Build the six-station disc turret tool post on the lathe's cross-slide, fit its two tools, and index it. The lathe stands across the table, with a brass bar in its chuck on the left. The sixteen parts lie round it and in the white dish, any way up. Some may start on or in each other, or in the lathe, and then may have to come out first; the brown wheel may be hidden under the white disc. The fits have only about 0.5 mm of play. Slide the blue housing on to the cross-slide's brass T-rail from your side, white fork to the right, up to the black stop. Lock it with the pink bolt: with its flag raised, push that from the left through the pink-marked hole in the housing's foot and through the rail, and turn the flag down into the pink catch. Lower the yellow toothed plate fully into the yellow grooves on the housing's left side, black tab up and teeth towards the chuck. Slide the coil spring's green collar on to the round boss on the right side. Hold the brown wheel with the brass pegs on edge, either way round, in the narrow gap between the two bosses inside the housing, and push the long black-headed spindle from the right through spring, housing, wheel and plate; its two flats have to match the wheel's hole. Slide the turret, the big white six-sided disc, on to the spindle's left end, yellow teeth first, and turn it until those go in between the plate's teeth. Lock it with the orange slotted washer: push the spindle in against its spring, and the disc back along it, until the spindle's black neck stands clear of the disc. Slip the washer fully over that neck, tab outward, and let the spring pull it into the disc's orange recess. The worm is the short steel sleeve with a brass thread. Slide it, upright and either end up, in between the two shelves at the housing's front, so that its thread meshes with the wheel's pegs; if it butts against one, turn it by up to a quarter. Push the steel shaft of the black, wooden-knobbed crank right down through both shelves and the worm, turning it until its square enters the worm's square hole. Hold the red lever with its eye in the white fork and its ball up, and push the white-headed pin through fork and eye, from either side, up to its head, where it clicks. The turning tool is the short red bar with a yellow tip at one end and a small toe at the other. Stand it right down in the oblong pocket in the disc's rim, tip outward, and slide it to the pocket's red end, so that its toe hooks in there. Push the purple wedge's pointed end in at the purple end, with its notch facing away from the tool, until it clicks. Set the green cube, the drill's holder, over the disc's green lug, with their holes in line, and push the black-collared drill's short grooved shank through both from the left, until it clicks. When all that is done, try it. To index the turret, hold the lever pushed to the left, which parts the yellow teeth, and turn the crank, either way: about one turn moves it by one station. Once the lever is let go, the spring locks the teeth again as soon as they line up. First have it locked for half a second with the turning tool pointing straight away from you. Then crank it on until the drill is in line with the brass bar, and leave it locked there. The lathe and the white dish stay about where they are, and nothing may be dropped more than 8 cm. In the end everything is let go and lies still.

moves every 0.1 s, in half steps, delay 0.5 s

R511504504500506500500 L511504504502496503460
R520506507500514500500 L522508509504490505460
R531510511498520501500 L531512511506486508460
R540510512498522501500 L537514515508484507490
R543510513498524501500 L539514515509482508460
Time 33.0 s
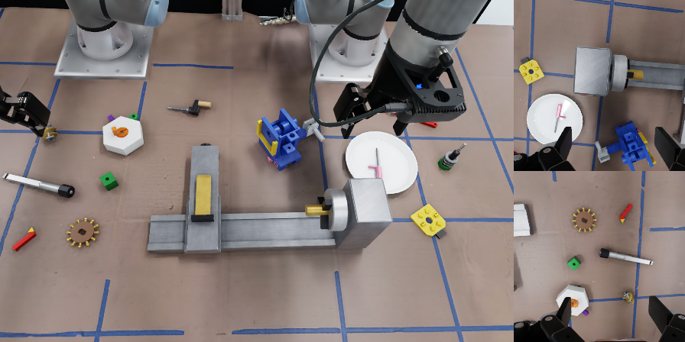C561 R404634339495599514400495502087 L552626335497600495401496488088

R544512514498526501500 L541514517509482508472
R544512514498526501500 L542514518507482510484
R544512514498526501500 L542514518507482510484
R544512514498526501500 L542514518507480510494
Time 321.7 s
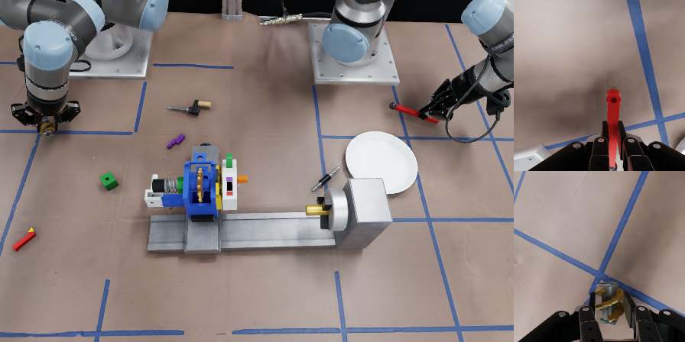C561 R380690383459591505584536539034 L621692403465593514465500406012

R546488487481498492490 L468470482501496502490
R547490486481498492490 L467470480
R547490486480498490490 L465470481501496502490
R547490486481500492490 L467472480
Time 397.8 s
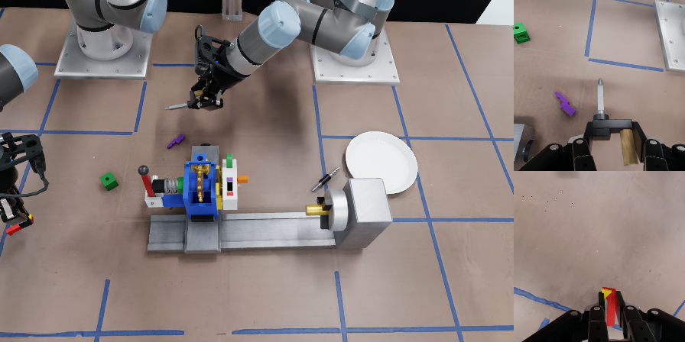C561 R391681318502597475549477416016 L470677397441580508491483598045

R516472505494528482490 L503462468520476487490
R516472505494528482490 L503462468520476487490
R518472507494530482490 L503462465520474487490
R516472505492528483490 L503464468519476488490
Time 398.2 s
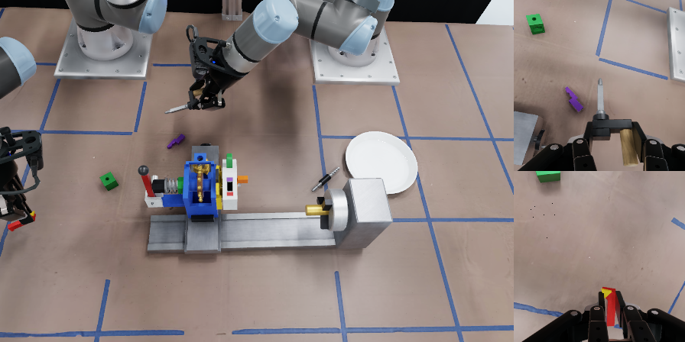C561 R393678318507596473537472411016 L470673394445583509479476595045

R518472507492528483490 L504462466519474488490
R518472507492528483490 L503462465520474487490
R518472507494530482490 L503462465520474487490
R516472505495528484490 L503464468517476487490
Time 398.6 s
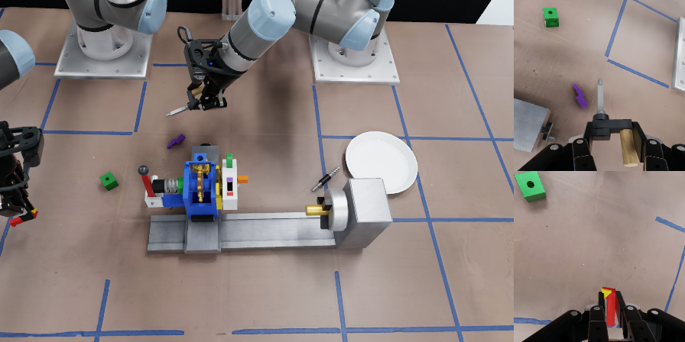C561 R395675319510595470524468408016 L471668390448585511469470590045

R516472505494528482490 L504468466519476485490
R516472505494530482490 L504468466519474485490
R518470507494530482490 L503468465522474486490
R516474505495528484490 L503470468520476487490
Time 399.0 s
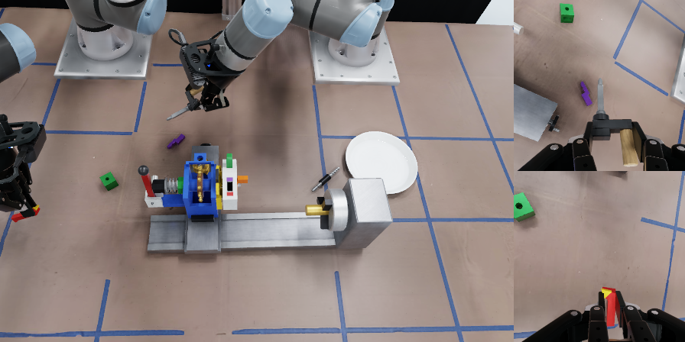C561 R397672320513593466511464407016 L471664386452587513458464583045

R518472507494528482490 L503470468520474487490
R518472507494530482490 L503470465520474487490
R518470507493530480490 L505468464522472486490
R516474505493528485490 L503472468519476488490
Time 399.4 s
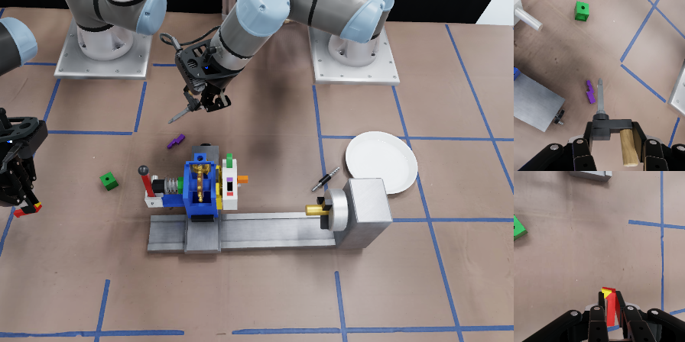C561 R399669320516591462496462407016 L471660383456588515447461575045

R516472505494528482490 L504472466520476487490
R518472507494530482490 L504472466520474487490
R519470505493532480490 L505472464522472486490
R516474505493526485490 L504476469519476488490
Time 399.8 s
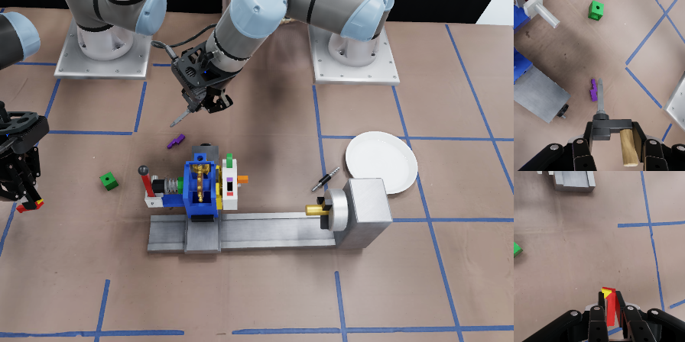C561 R401666321518589458482461410016 L472656379459589518437458565045

R516472505494528482490 L503476468520476487490
R518472507494528482490 L504476466520474487490
R520470507493532480490 L504474462522472486490
R515474506495526484490 L504478469517478487490
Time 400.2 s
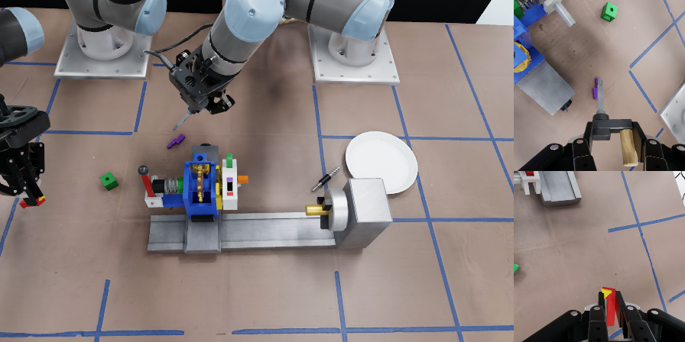C561 R403663321519587454469461414016 L472653375462590522429456555045

R518472507494528482490 L503478468519476485490
R518472507494528482490 L504476466519474485490
R520468507493532480490 L504476462523472485490
R516474505493526485490 L502480470519478488490
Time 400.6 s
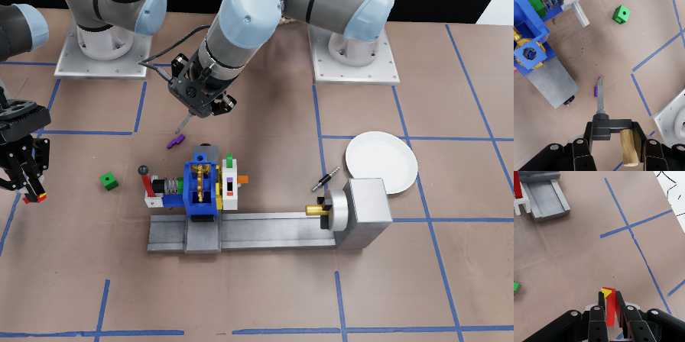C561 R405660322520584450455462419016 L473650371464590526421456543045

R518474507494528482490 L503480468520476487490
R518472507494528482490 L503480468520474487490
R520470507493532480490 L504478462522472486490
R522466509491534479490 L504476459523470485490
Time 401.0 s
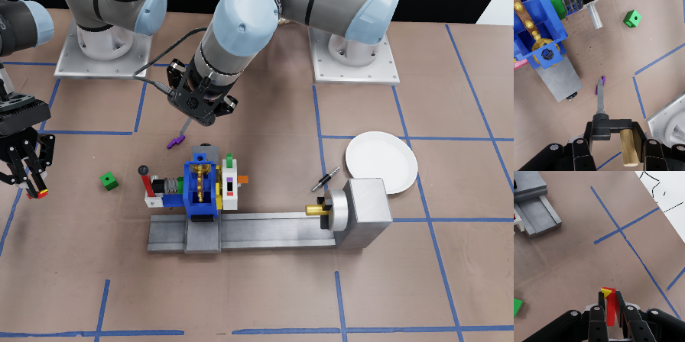C561 R407657323520581445443464426016 L473647368467590529415458531045

R523466507493536478490 L503476458525468483490
R522466509493536478490 L503476458525468483490
R522464509492538476490 L503476458527466482490
R522464509492538476490 L504476456527466482490
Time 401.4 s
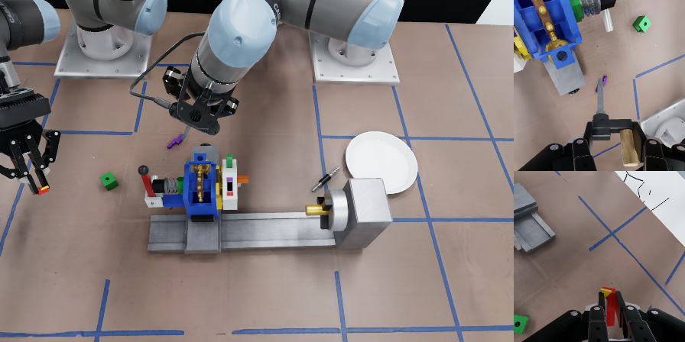C561 R409654323519579441432467434016 L474645364468589534410461518045

R522464509492538476490 L504476459527466482490
R522464509492538476490 L504476456527466482490
R522464509492538476490 L504476456527466482490
R522466509493538478490 L503478458528468484490
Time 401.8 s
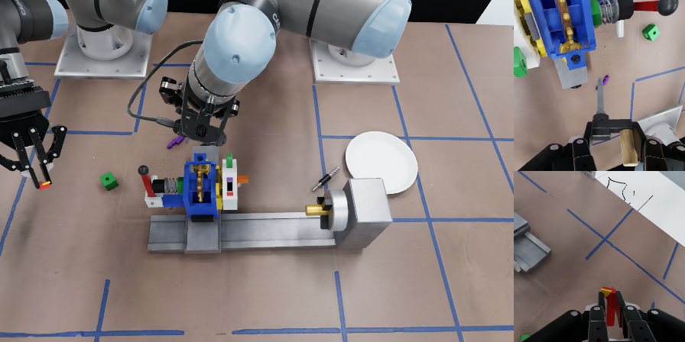C561 R411651324517575436420472446016 L474642359470587539406466502045

R522466509493536478490 L504478459526468485490
R522468509491534479490 L502480460525470486490
R519468508493532480490 L502482463522472486490
R516472508494528482490 L502484466520474487490
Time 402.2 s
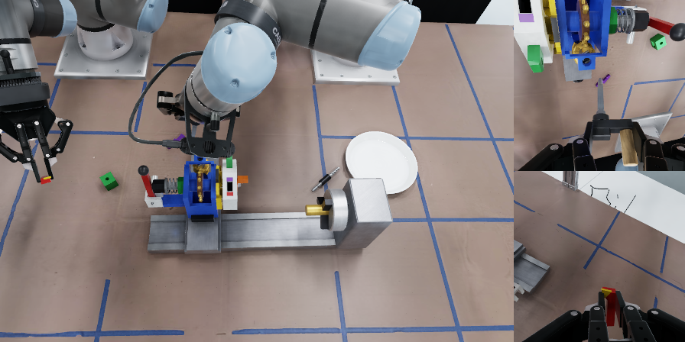C561 R414647325514572432410480461016 L475639354470585544404474485045

R516474508492526483490 L501486469519476488490
R515476506493526485490 L502490470519478488490
R515476506495524486490 L502492473517480489490
R512478506495522486490 L502494473515480491490
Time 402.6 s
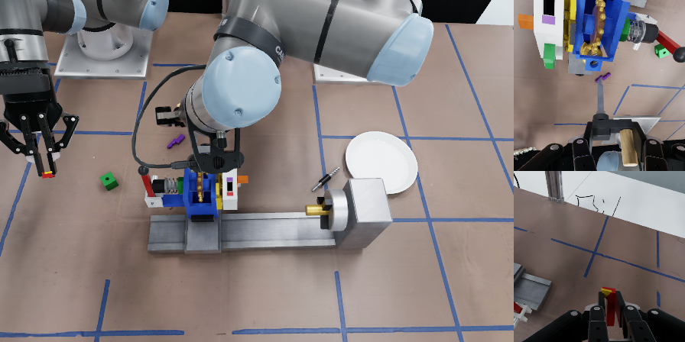C561 R416643326509569428404487475016 L475636350470582549406483471045

R512480506496520488490 L502494476514482489490
R509482505494516489490 L501496479511484491490
R508486504497512492490 L501500484508488494490
R504488502496508495490 L501506489505492496490
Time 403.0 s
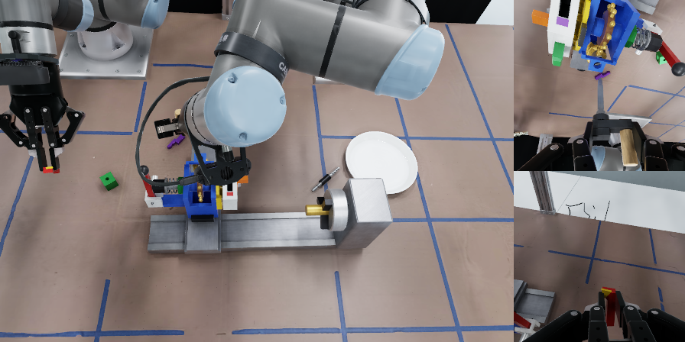C561 R418640326506566425401494486016 L475635346469579553409490461045

R502492503 L500510493503496498490
R501494502 L501512494
R501496502 L499512496
R501496502 L499512496
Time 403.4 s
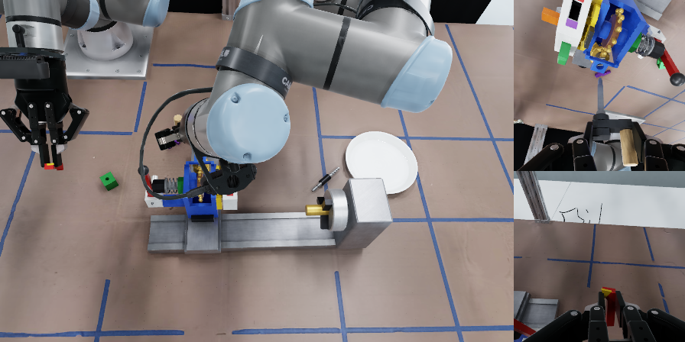C561 R419638327503565424400498494016 L476634344468577555411496454045

L499512496502498499490
L499512496
L500512497
L500512497
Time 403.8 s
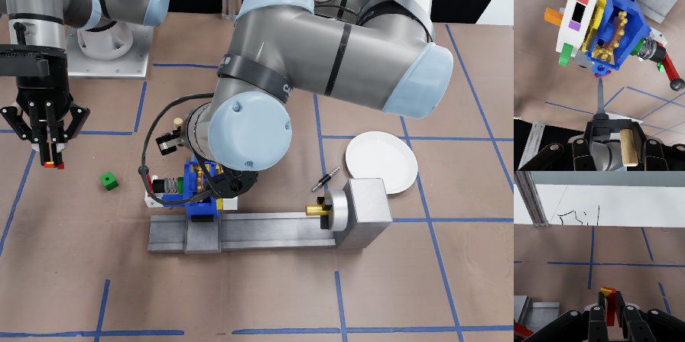C561 R419638327503565424400500496016 L476635343468577555412498453045

L500512497
L500512497
L500512497
L500510497
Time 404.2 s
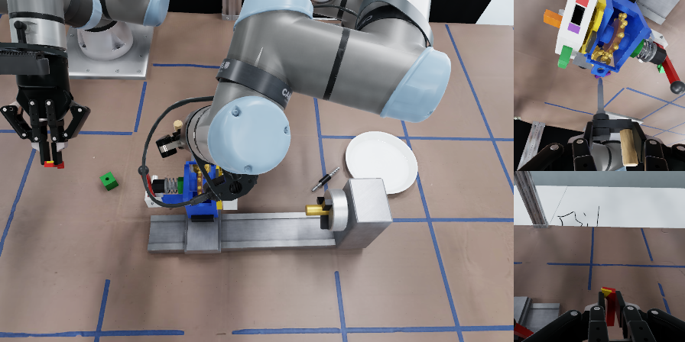C561 R420637327502564423400500496016 L476636343468577556412498452045

L500510497
L500510497
L500510497
L500508497
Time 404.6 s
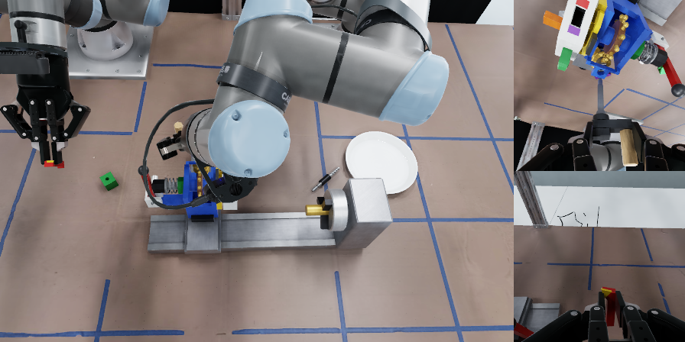C561 R420637327502564423400499496016 L476637343468577556412499452045

L500506497
L500504497
L499504498
hold
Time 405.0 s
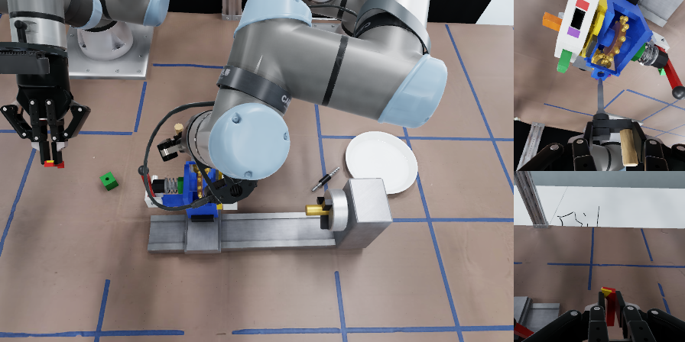C561 R420637327502564423400499496016 L476638343468577556412499452045

hold
hold
hold
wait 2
L500500500501498502490
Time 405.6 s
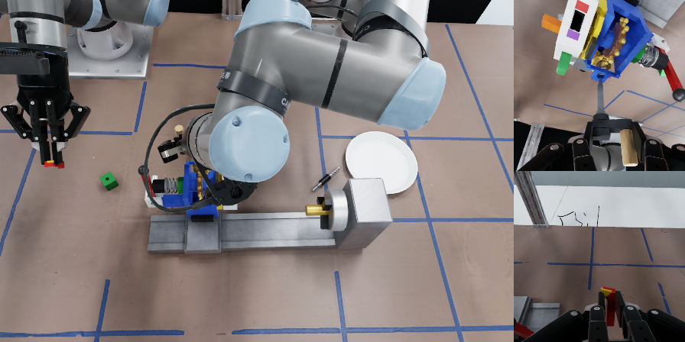C561 R420637327503564423400499496016 L476639342468577556412499452045

L501502502
L501506502
L503506500
L502510499
L502514499
L502512499
L500514500
L500516500
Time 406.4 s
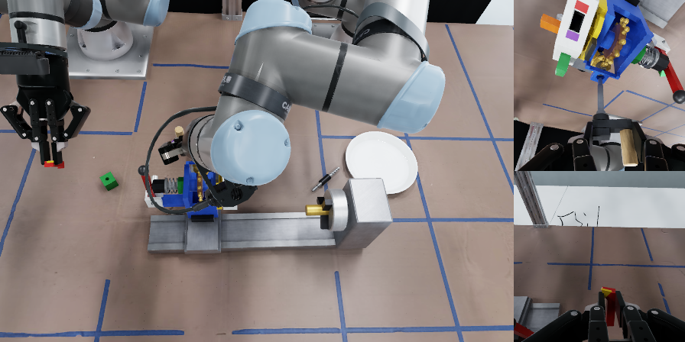C561 R420637327503564423400499496016 L476640343467576556413499451045

L500516500
L500516500
L500516500
L500514500
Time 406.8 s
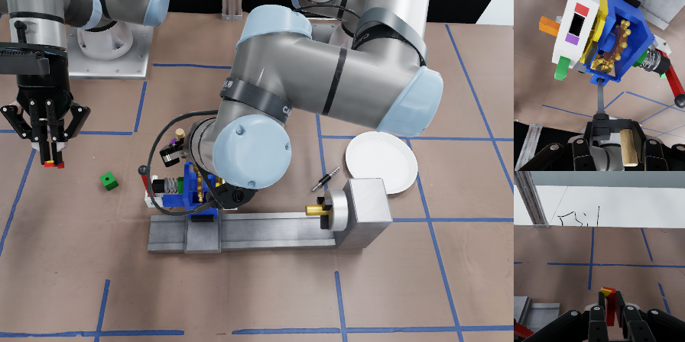C561 R420637327503564423400499496016 L476641342467576556413498451045

L500514500
L500510500
L500510500
L500510500
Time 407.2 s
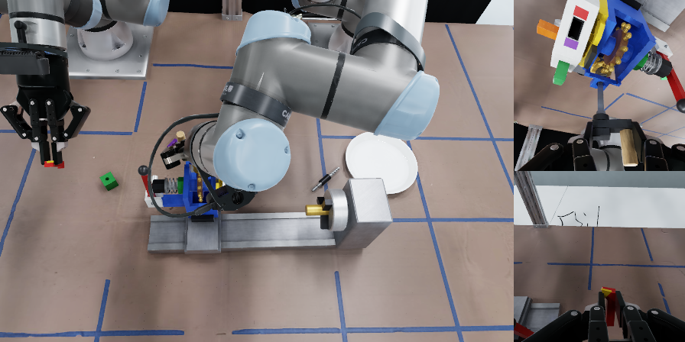C561 R420637327503564423400500496016 L476643343467576556413498451045

L500510500
L500510500
L500508500
L500508500
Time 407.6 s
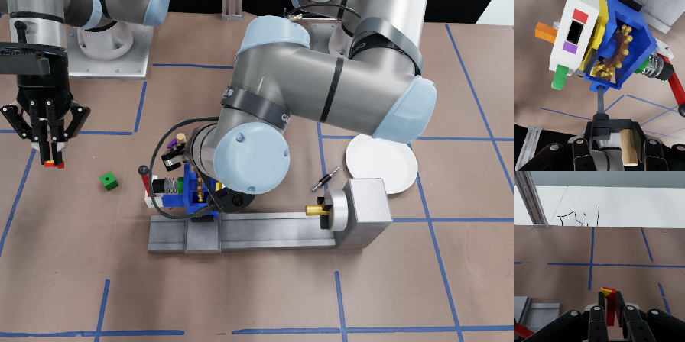C561 R420637327503564423400499496016 L476645343467576556413498451045

L500508500
L500508500
L500508500
L500508500
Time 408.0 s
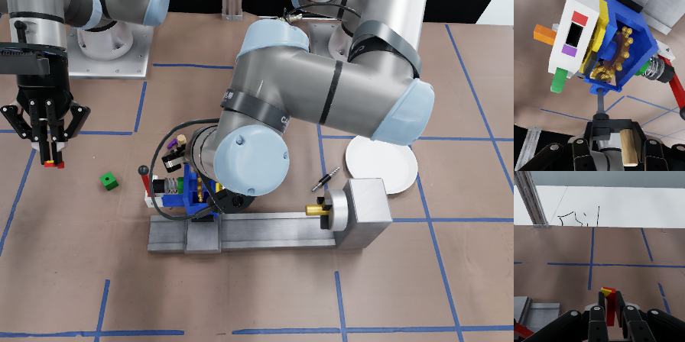C561 R420637327502564423400499496016 L476646343467576556413498451045

L500508500
L500508500
L500506500
L500504500
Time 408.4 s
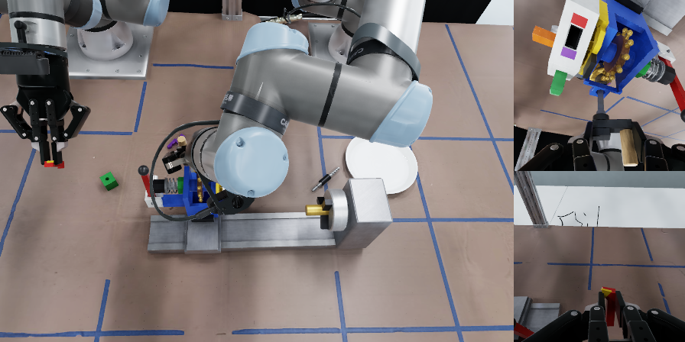C561 R420637327502564423400499496016 L476647343467576556413498451045

hold
hold
hold
L500508500
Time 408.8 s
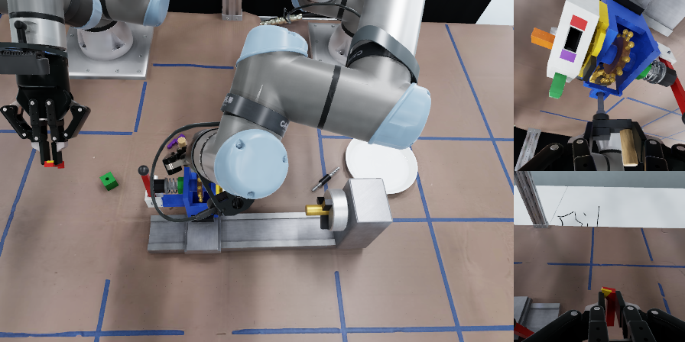C561 R420637327502564423400499496016 L476648343467576556413498451045

L502514499
L502518499
L502516499
L502516499
L501516502
L501516502
L501516502
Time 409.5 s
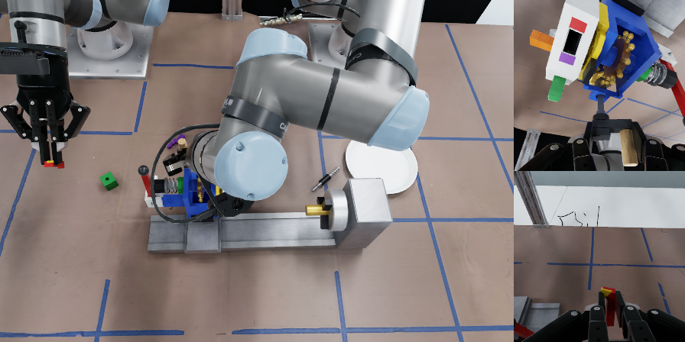C561 R420637327502564423400499496016 L476649342467576556413498451045

L502514499
L502514499503500500490
L502512499
L502512499
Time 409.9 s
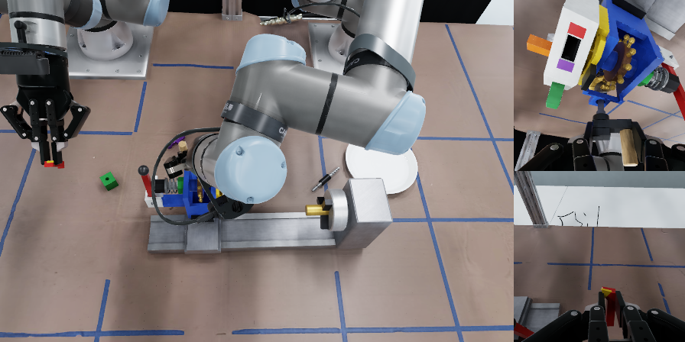C561 R420637327502564423400499496016 L476651343467576556413498451045

L500510500
L500508500
L500508500
L500508500
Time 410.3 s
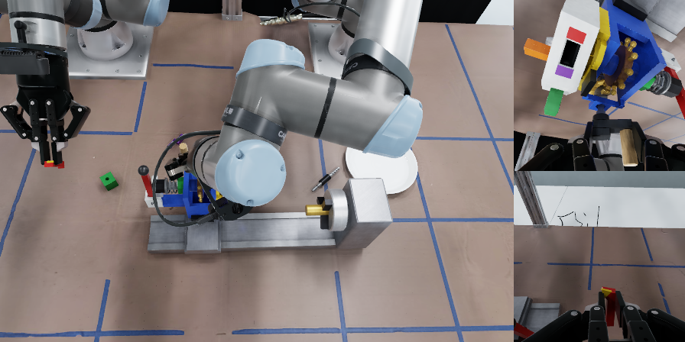C561 R420637327502564423400499496016 L476653343467576556413498451045

L500508500
L502508499
L502508499
L502510499
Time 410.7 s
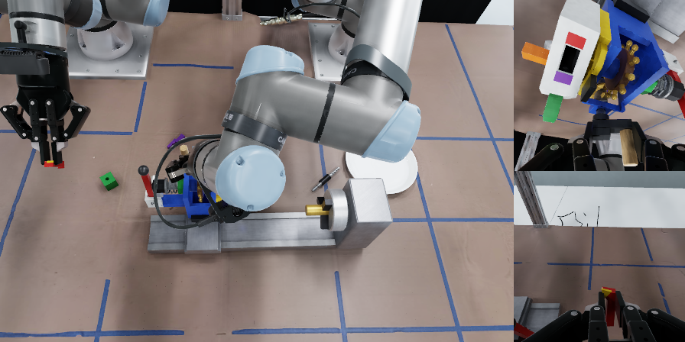C561 R420637327502564423400499496016 L476654343467576557413499451045

L502510499
L502510499
L502510499
L502508499
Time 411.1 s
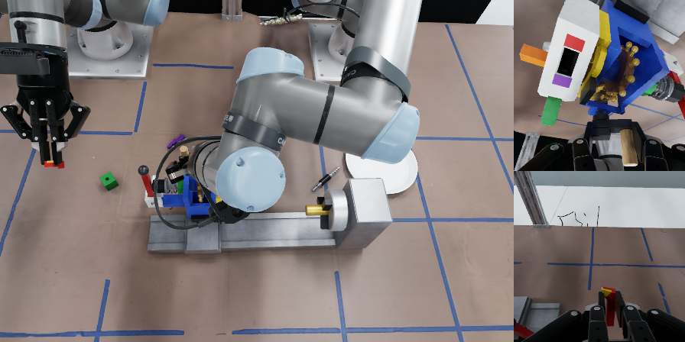C561 R420637327502564423400499496016 L476655343467575557413499451045

L502506499
L502504499
L502504499
L502504499
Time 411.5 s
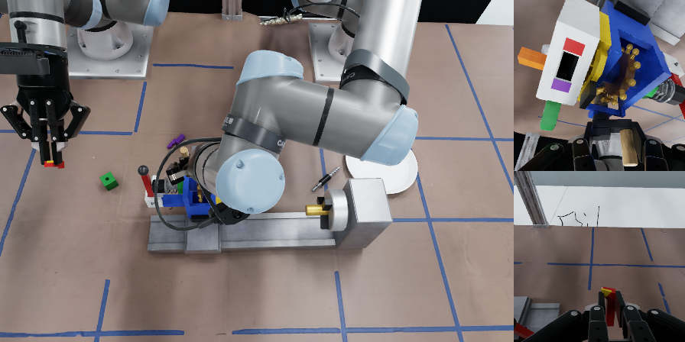C561 R420637327502564423400499496016 L476656343467575557413499451045

L502504499
L502504499
L502504499
L502504499
L502504499
L502504499
L502504499
L502504499
R512498499 L502504499500500500514
R523496497 L502504499500500500512
R535494496 L502504499500500500512
R539492495 L502504499500500500512
R542492495 L501504502500500500510
R544492494 L500500500
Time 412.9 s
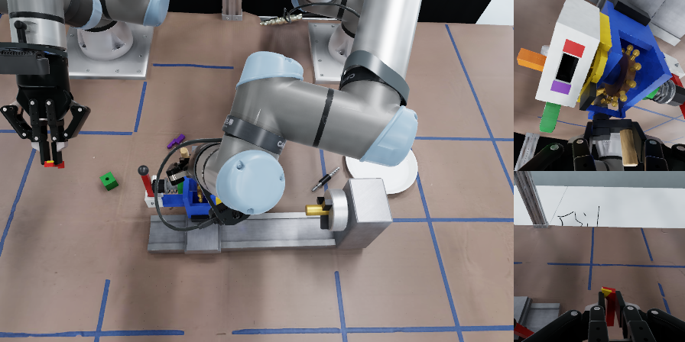C561 R420637327502564423400499496016 L476656343467575557413499451045

R546490495
R544492494
R544492494 L505490494
R544492494 L509480485
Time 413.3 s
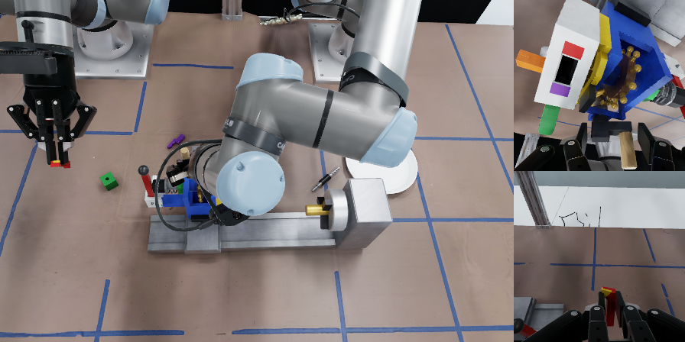C561 R424637327502564423400499496016 L476657342467575557413499451057

R546492495503500500490 L513472480
R545492496 L515468476
R546492495 L516466475
R546492495 L518466474
